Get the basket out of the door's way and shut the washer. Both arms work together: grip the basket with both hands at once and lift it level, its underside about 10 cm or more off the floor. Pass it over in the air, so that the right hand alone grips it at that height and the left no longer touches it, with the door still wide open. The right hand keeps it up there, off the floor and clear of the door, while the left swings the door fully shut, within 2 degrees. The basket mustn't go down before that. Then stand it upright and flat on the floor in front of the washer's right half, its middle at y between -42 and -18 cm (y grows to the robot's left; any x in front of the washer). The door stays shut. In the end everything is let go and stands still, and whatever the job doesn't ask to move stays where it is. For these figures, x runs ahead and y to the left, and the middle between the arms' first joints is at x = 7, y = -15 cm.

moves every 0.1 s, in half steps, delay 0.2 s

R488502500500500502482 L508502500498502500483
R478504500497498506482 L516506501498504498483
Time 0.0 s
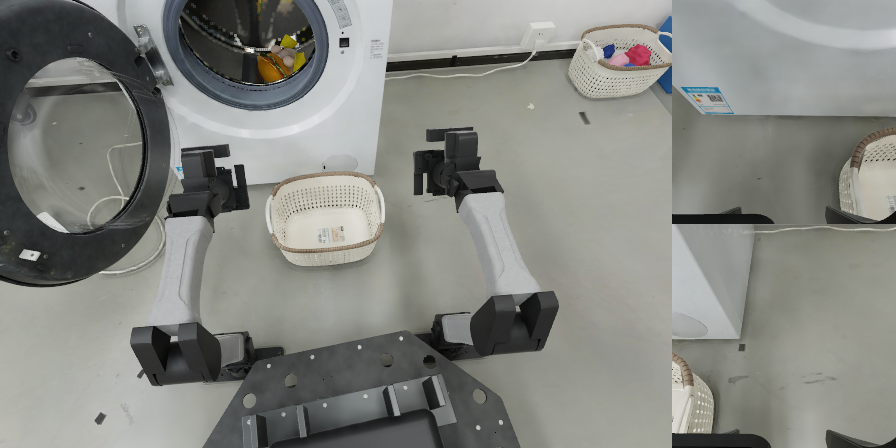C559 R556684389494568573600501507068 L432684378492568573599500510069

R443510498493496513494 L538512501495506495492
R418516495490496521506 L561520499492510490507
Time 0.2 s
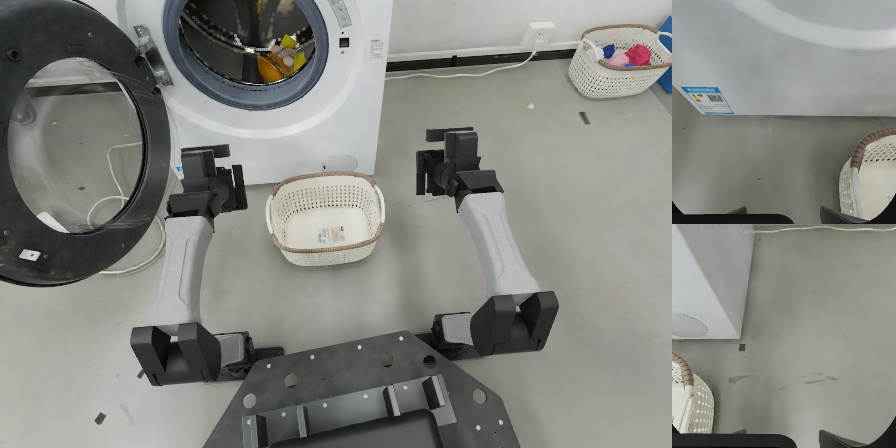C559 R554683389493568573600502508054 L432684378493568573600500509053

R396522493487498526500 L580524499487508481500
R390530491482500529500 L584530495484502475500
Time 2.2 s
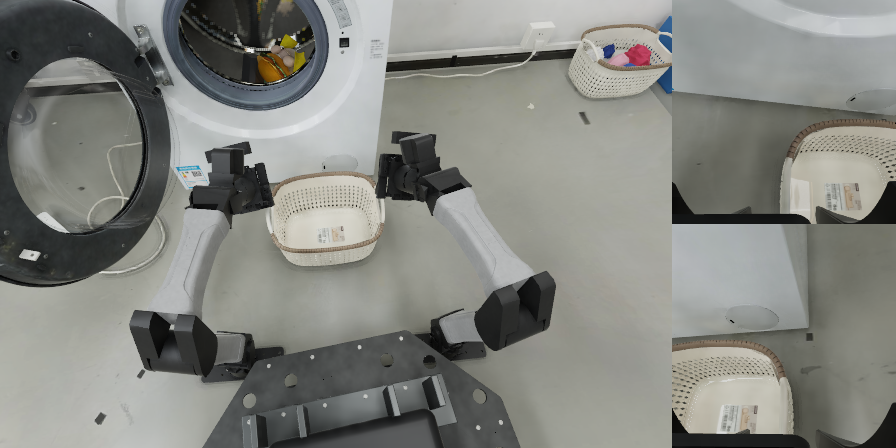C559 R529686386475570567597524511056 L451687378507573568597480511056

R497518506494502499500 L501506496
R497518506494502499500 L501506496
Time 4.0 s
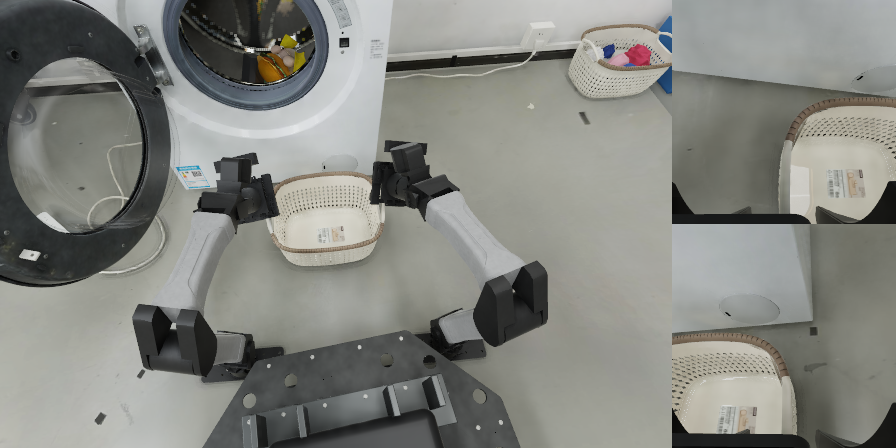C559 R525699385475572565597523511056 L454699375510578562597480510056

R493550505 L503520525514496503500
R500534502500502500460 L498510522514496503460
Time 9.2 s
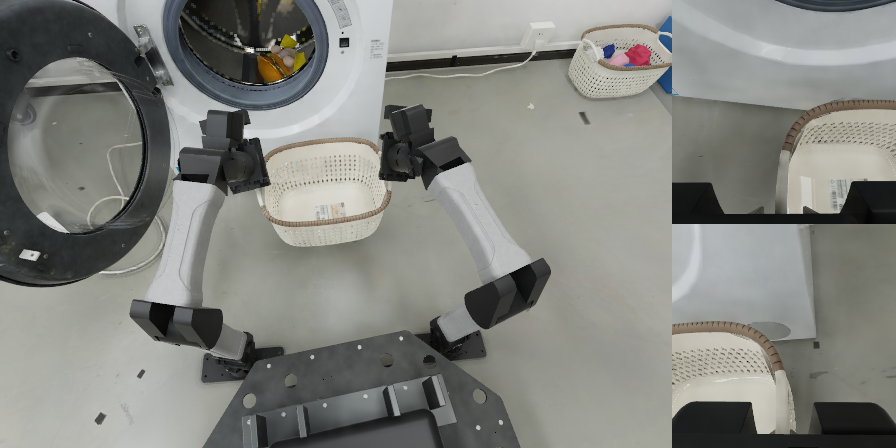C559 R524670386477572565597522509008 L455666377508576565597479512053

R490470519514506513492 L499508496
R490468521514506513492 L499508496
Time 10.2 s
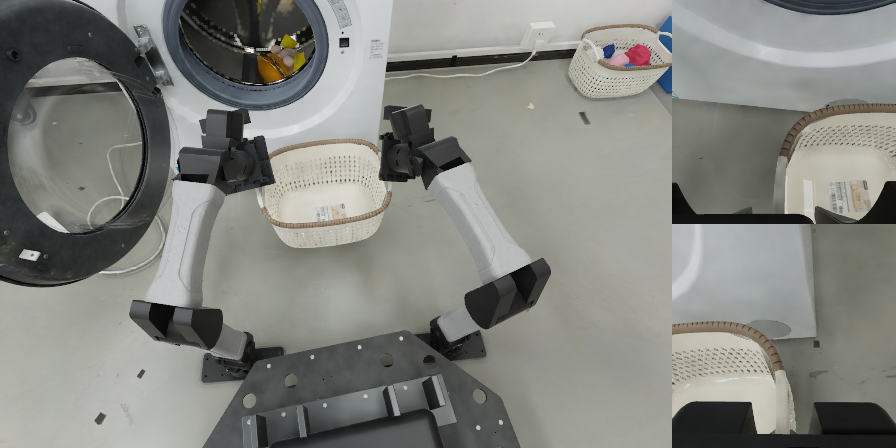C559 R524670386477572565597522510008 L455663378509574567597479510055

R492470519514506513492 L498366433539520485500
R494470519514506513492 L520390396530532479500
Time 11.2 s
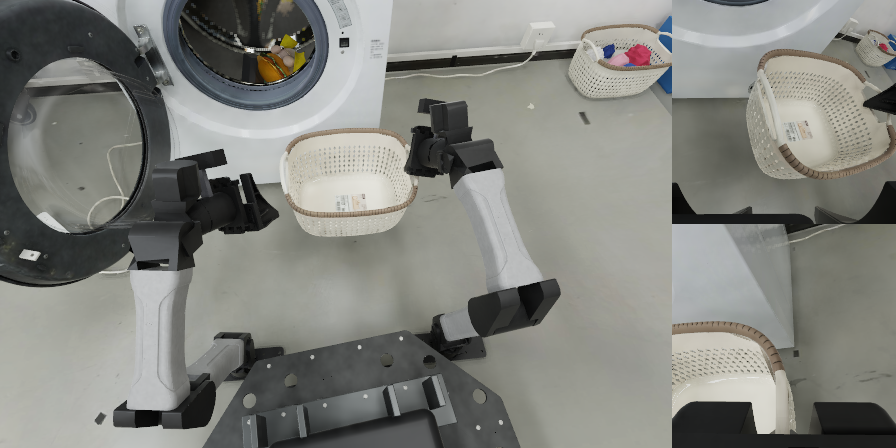C559 R546665388479567571597525505008 L466663343554559560582447479049

R609512461494488497492 L522652461456510451460
R609510459496488497492 L509650473459498446479
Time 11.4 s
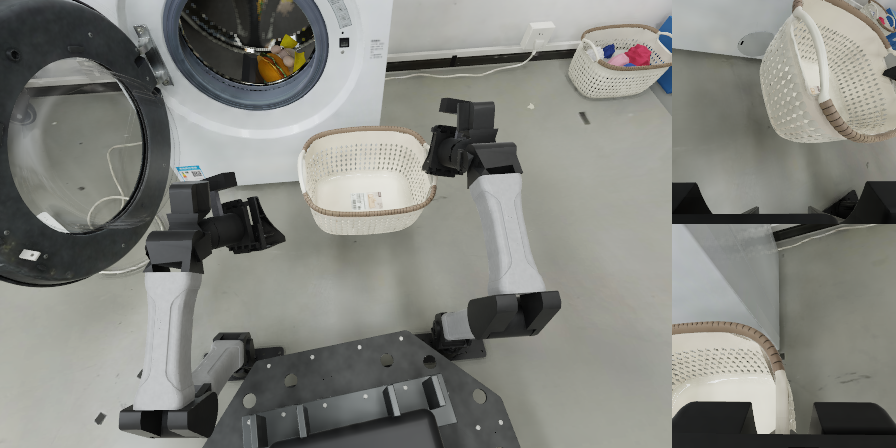C559 R557665387481568571597524504008 L468678339562562548575436485011

R603504458496486497492 L477636494467474439500
R596500463498484500492 L453618512476458434500
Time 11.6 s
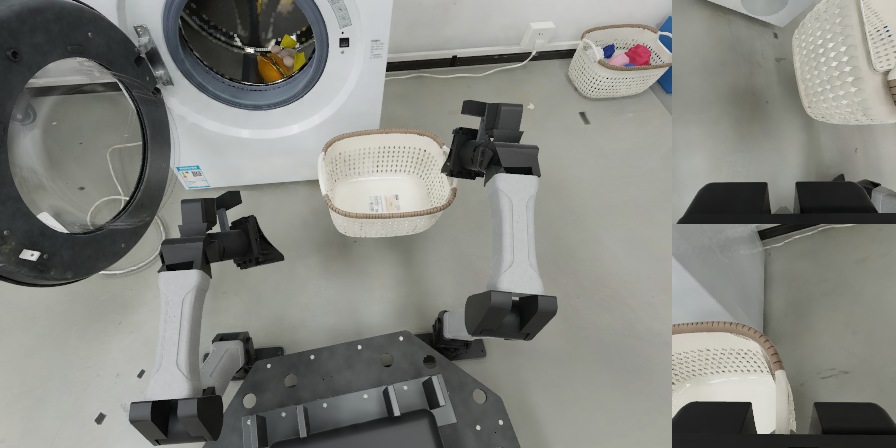C559 R565666385482569570597523503008 L468688337567561543569428495000

R572498475498482502492 L420576536494438434500
R550506481495484503492 L399550548508428436500
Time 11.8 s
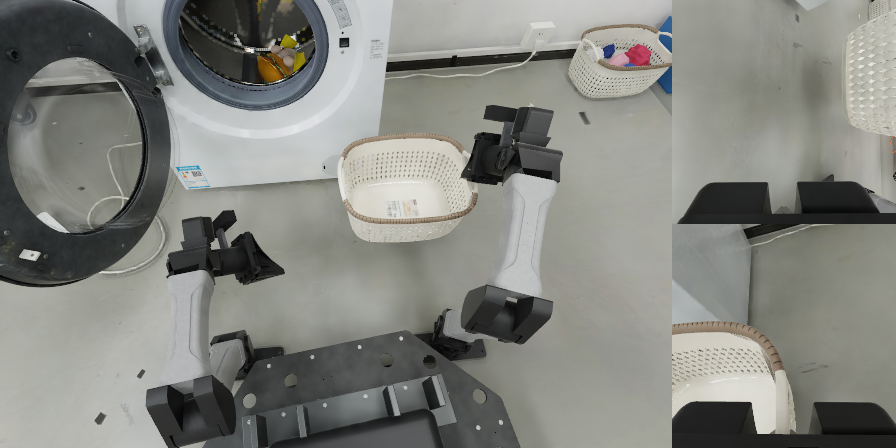C559 R576665382483569570598521502008 L464700336569556546557419513000

R517512485493484505492 L376514554522424449500
R497514485492488509492 L360492551528424458500
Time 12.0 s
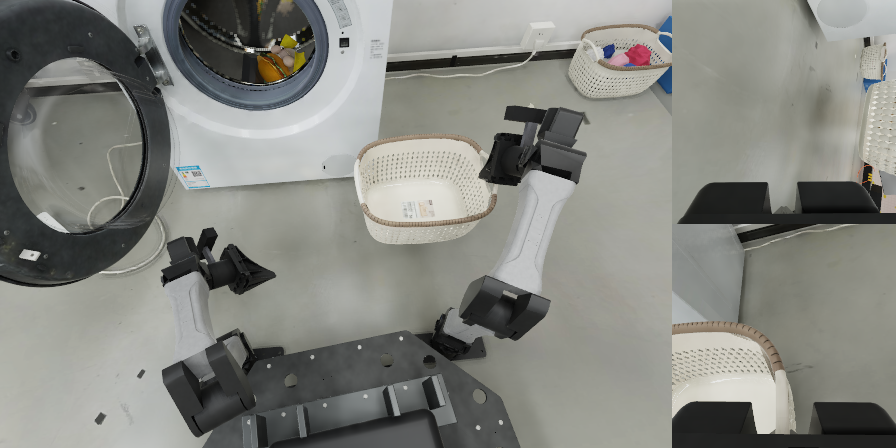C559 R583664381483569571598520505008 L455707340565547559538412528000

R488510488494490509492 L348474543529430467500
R488510490494494509492 L342468531526434470500
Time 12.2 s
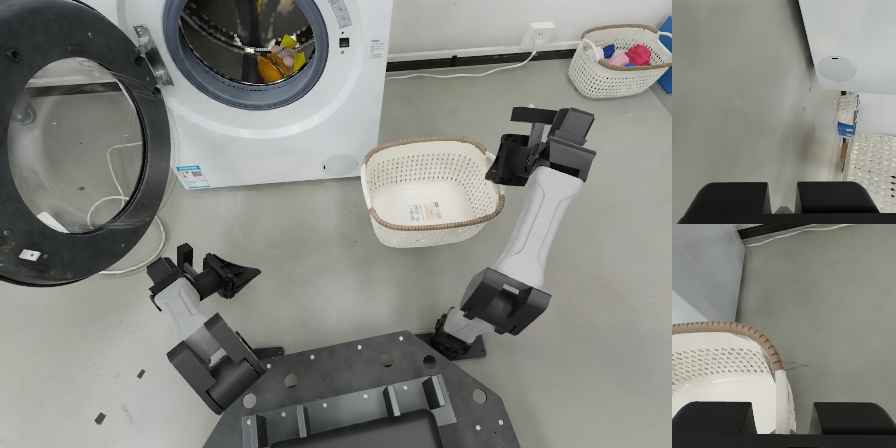C559 R583665380481569570598519508008 L443708344554538575522407531000

R492510490493498507492 L340462519520442471500
R494510491493500507492 L333454513519446475500
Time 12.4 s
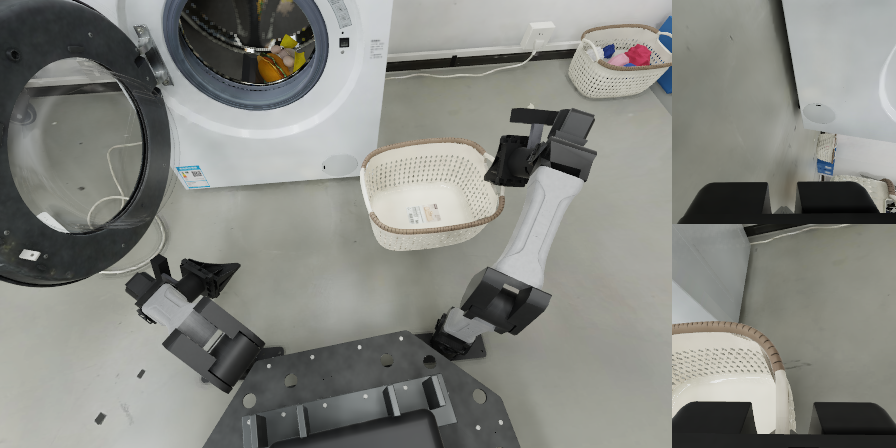C559 R583665380479569569597520510008 L430707347539530587509405529000

R494512491492500509492 L326444508515450474500
R494512491492500509492 L323440499513452472500
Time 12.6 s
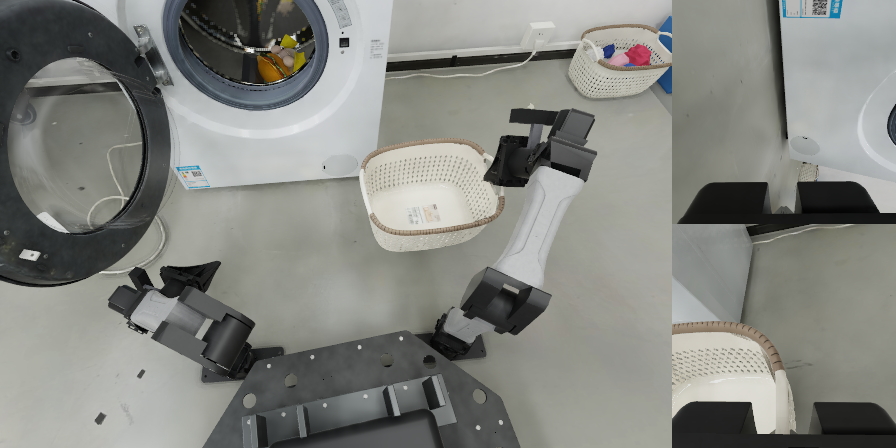C559 R583665380478569569597520510008 L417705348526525593498404526000

R494512491492500509492 L327434492512456468500
R494512491490500508492 L332432487513460464500
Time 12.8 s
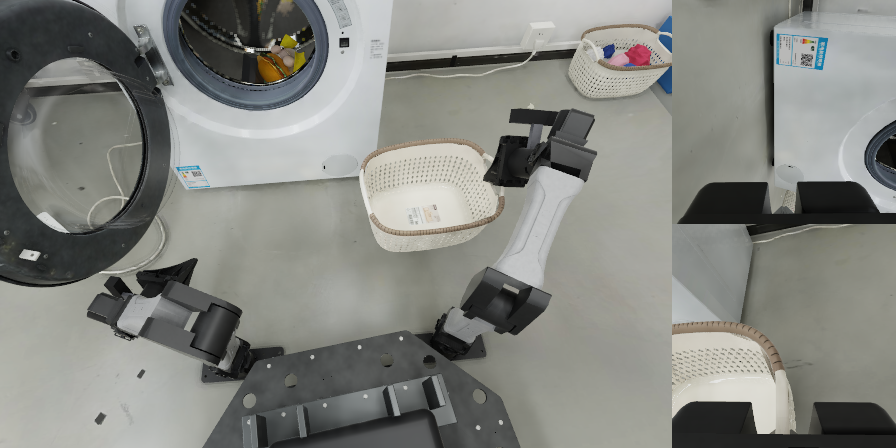C559 R582665380478569569597520511008 L399700348511521597488403522000

R494512491490500508492 L348424484516464460500
R494512491490500508492 L361418482518468459500
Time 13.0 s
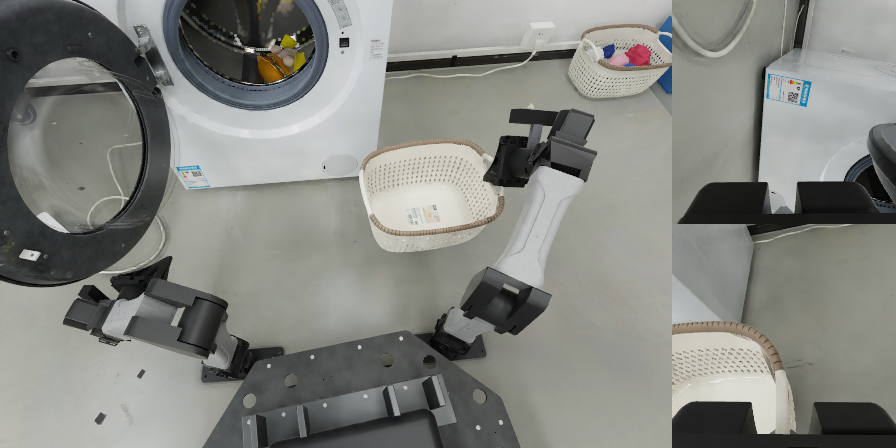C559 R582665380478569569597520511008 L386696348501518598479404518000

R494512491491500506492 L393408484521476463500
R494512491493500507492 L415400488522482470500
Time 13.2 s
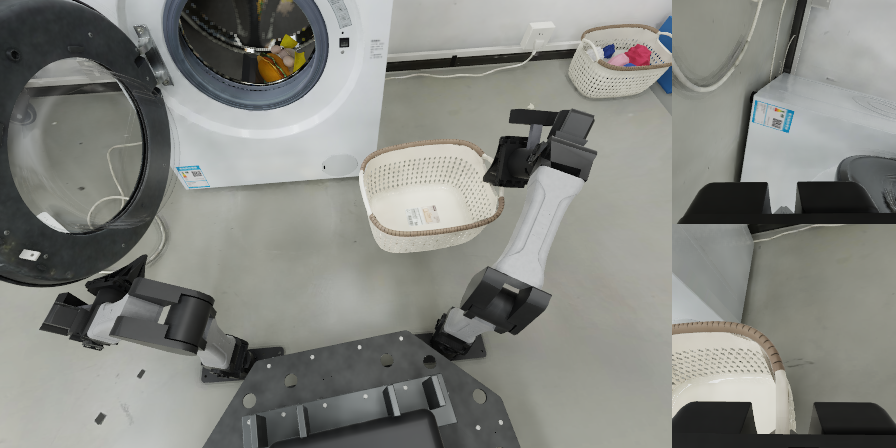C559 R582665379478569568597521511008 L378692347495516599472405514000

R494512491493500507492 L453404491521488477500
R494514491492500509492 L477412492517494485500
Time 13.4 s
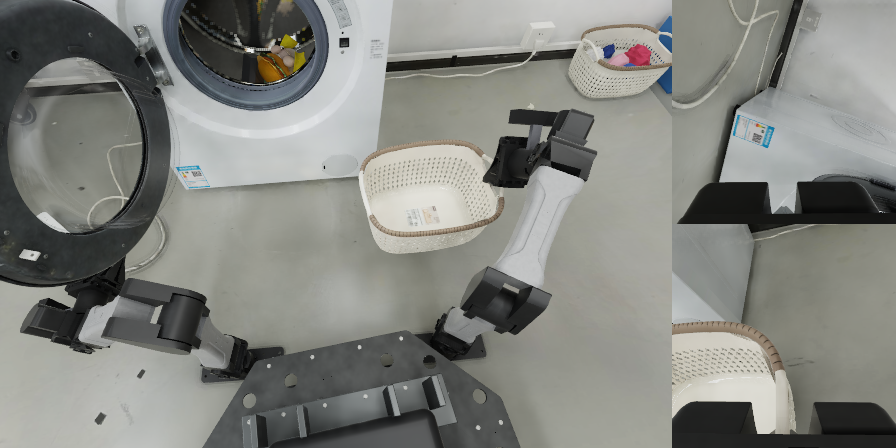C559 R582666379478570568597521511008 L369683346489511599464407506000

R494514491490500508492 L496434491514496490500
R494514491490500508492 L506446491511498496500
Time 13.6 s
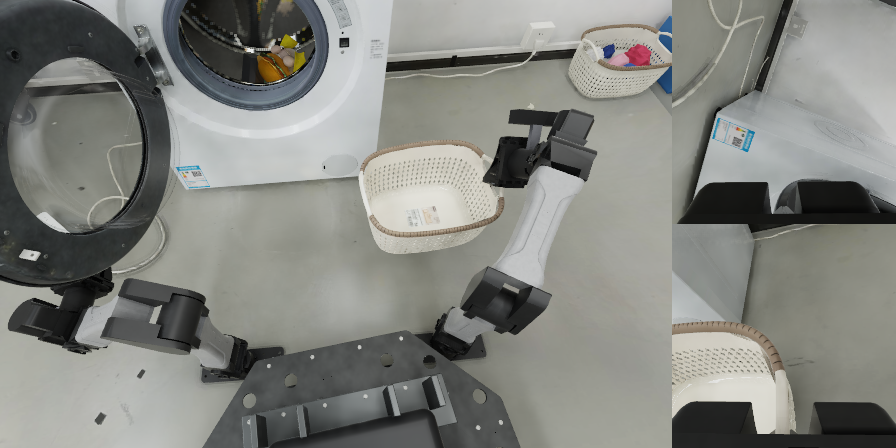C559 R582666379478570568597521511008 L367679346487508599461408502000

R494514491490500508492 L510460492506500499500
R494514491490500508492 L510476492
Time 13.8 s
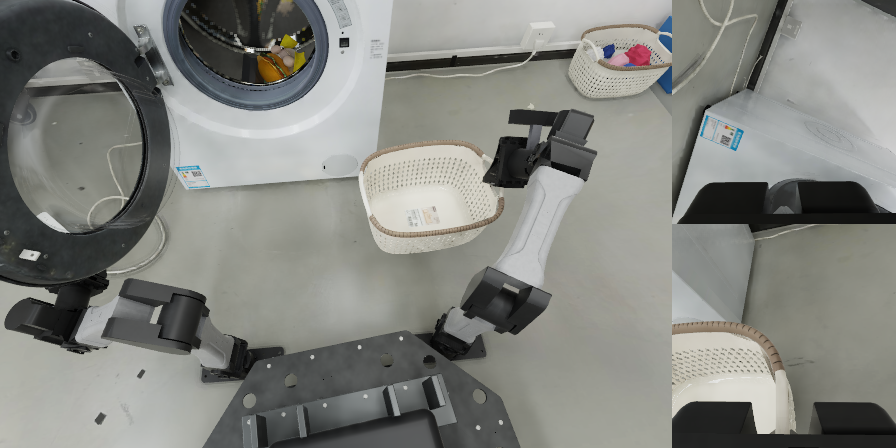C559 R582666379477570568597521511008 L367675346486505599460408500000

R493512493492500509492 L508490491
R495510493493500507492 L506494491
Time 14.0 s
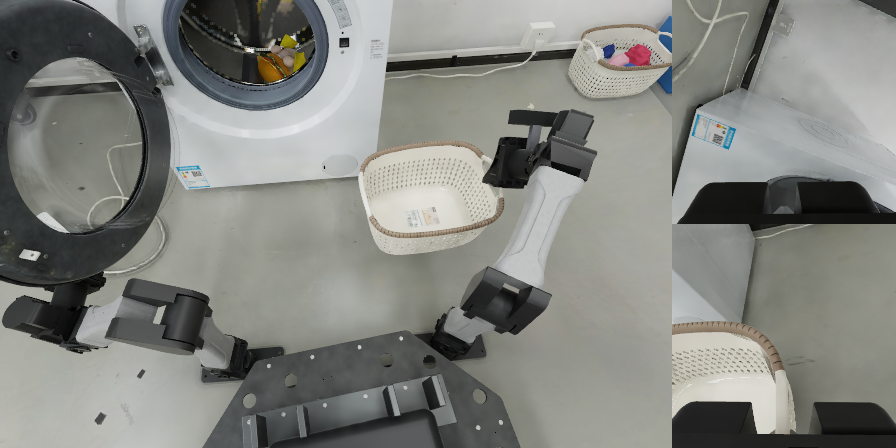C559 R582666379477570567597522511008 L367673346486504599462408499000

R497508495495500505492 L506494491
R497506495495500505492 L505494493
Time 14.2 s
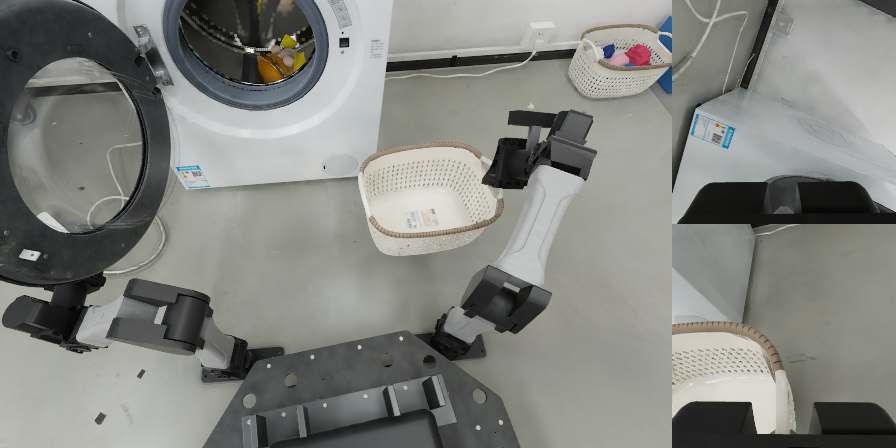C559 R582666379476571567597522511008 L367673346486504599461408499000

R497506495495502505492 L505494493
R497506495495502505492 L507494493
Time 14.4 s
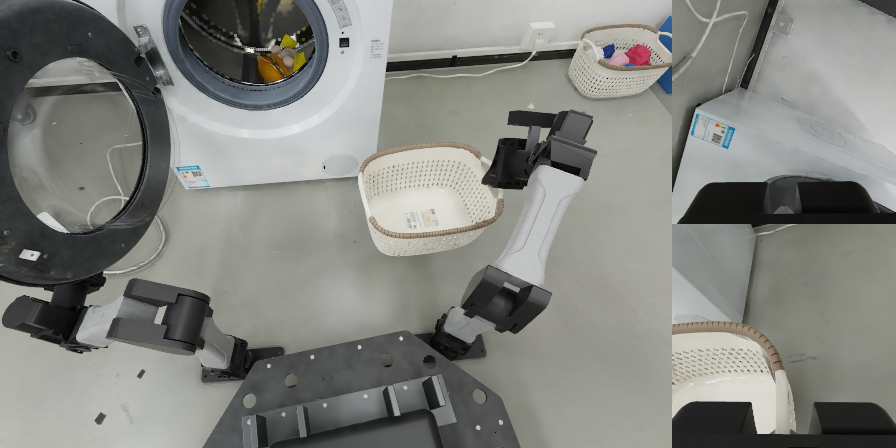C559 R582667378476571567597522511008 L367673346486504599461408499000

R497506495495502505492 L507494495
R497506495495502505492 L507494495
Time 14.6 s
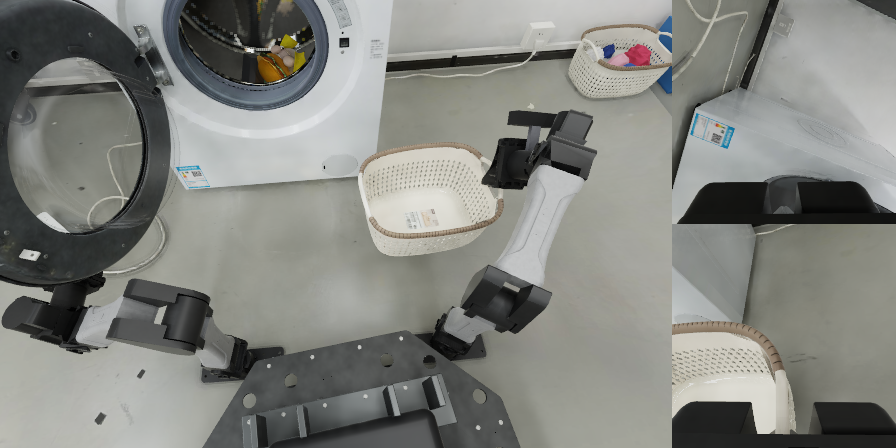C559 R582667378476571566597522511008 L367673346486504599461408498000

R497506495495502505492 L507496495
R497506495497502506492 L507496495
R498504498 L507496495
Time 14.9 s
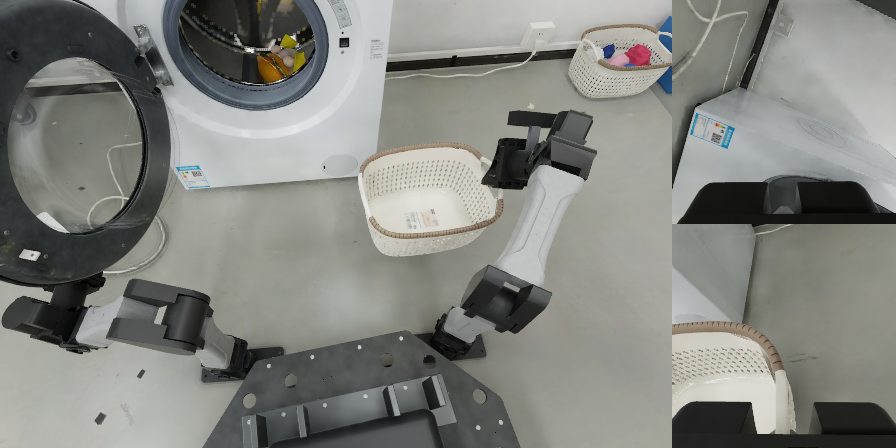C559 R581667378476571566597523511008 L367673346486504599461408498000

L507496495
R498504498 L507496495
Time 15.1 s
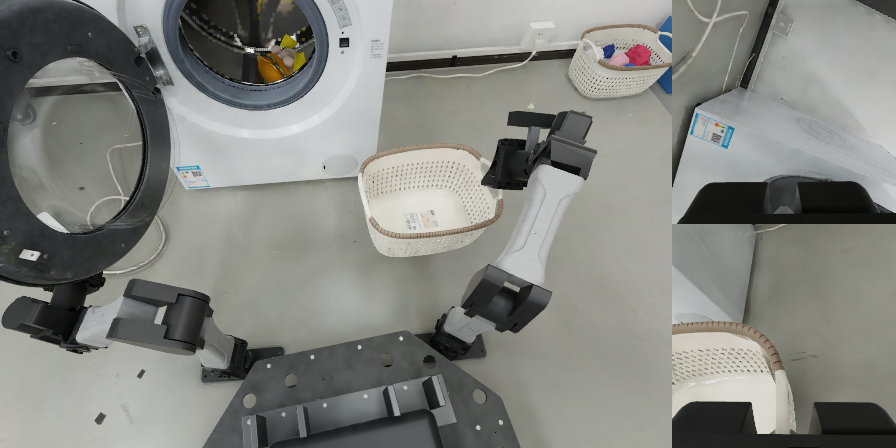C559 R581667378476571566597523511008 L367673346486504599461408498000

R498504498 L507496495
R498504498 L505500497
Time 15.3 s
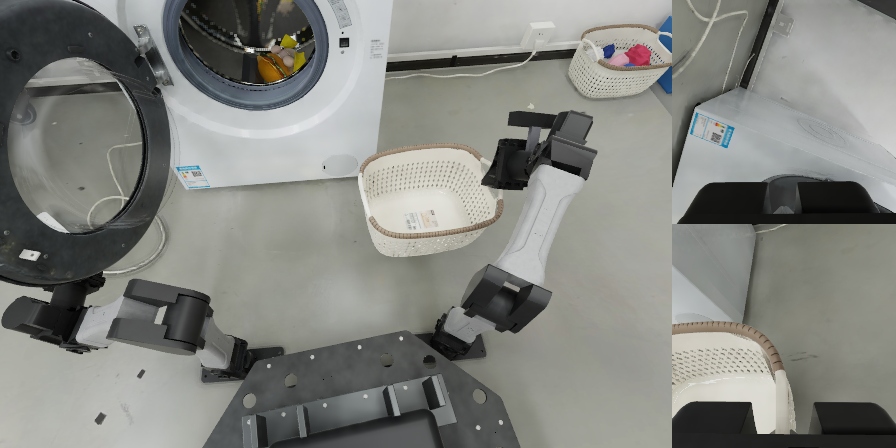C559 R581667378476571566597523511008 L367672346486504599461408498000

R498504498 L502502498
R498504498 L502504498
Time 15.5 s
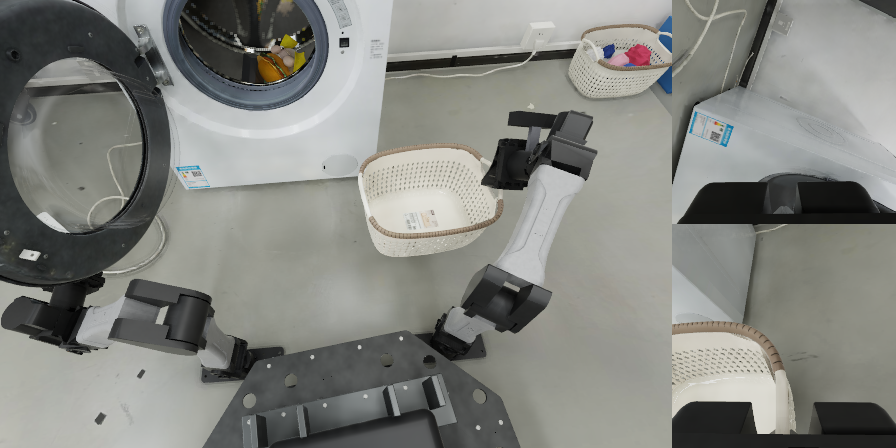C559 R582667378476571566597523511008 L368672345487504599461408498000

R498504498 L500504498
R498504498 L500504498
